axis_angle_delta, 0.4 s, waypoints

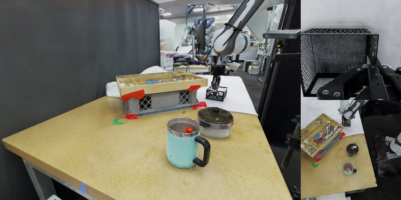R 551 -288 47, 0 0 -100, -8 100 0, 3. Camera 326 580 313, 60 -72 -34, -78 -63 -4

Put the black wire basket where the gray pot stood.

position: -1.9 2.5 2.6; rotation: -0.13 -0.77 0.62 0.4; gripper: 0.0
